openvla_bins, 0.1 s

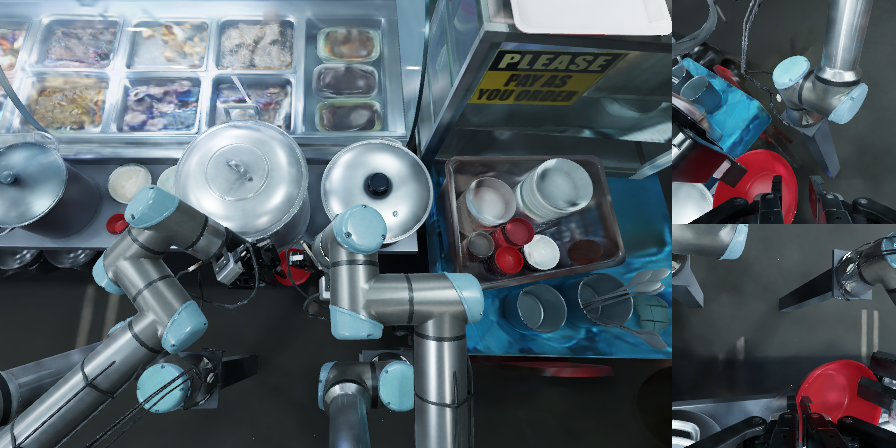R -58 95 821, -32 29 90, -95 -8 -31, 4. L -131 118 805, 58 48 66, -71 69 12, 26. Camera 1242, 0 -30 -95

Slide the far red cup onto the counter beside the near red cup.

128 128 128 128 128 128 1 128 128 128 128 128 128 75
